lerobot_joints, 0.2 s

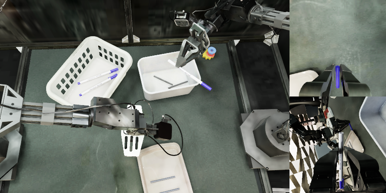R joints -63 13 19 63 89 -33, 203 -152 201, -61 69 -38, 21 -32 -92, 8. L joints 0 31 -6 6 67 5, 31 5 50, 6 1 -100, 99 -9 6, 6. Camera -154 -27 796, 40 -2 -92, -5 -100 1
{"right_j1.pos": -63.0, "right_j2.pos": 13.3, "right_j3.pos": 19.0, "right_j4.pos": 62.6, "right_j5.pos": 88.7, "right_j6.pos": -33.1, "right_grip.pos": 15, "left_j1.pos": 0.4, "left_j2.pos": 31.1, "left_j3.pos": -6.5, "left_j4.pos": 5.5, "left_j5.pos": 67.2, "left_j6.pos": 4.6, "left_grip.pos": 12}

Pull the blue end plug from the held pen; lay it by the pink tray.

{"right_j1.pos": -64.7, "right_j2.pos": 14.0, "right_j3.pos": 20.4, "right_j4.pos": 65.8, "right_j5.pos": 90.3, "right_j6.pos": -23.2, "right_grip.pos": 0, "left_j1.pos": 1.8, "left_j2.pos": 34.5, "left_j3.pos": -6.2, "left_j4.pos": 1.9, "left_j5.pos": 63.9, "left_j6.pos": 6.3, "left_grip.pos": 0}
